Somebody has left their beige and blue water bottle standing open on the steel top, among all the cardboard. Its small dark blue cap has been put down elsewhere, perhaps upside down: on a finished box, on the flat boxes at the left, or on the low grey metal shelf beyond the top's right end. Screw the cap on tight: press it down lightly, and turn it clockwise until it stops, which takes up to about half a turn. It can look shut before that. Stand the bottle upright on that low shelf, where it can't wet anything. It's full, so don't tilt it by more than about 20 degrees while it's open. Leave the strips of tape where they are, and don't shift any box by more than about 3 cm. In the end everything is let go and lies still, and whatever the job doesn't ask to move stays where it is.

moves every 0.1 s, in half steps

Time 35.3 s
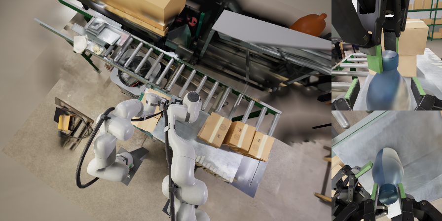C577 R537758312500600499553499416034e521675194 L538767312592500461461501408086e427679273

R504508501 L443500523
R504508501 L432500527
R504498501 L420500533
R504490501 L418500532
R504484501 L427502526
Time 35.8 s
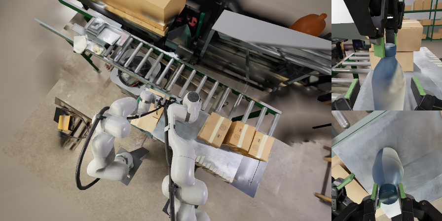C577 R537758311500600499553499415034e521675194 L525767318592499461461501408086e422679274

R506466502 L452500515
R506454502 L476500504
R512442504501494498490 L495500496
R518442509504494498490 L503502493
R524440512505494497490 L503502493
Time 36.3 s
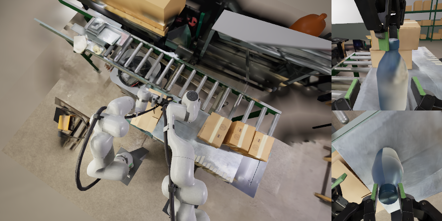C577 R534756310498600497554498416034e521675194 L521766320592499461461500408086e419679275

R530440511505494497490 L503502493
R532442508505494497490 L503502493
R535440508505496497490 L502502494
R535440508505496497490 L500504497
R537440509505496497490
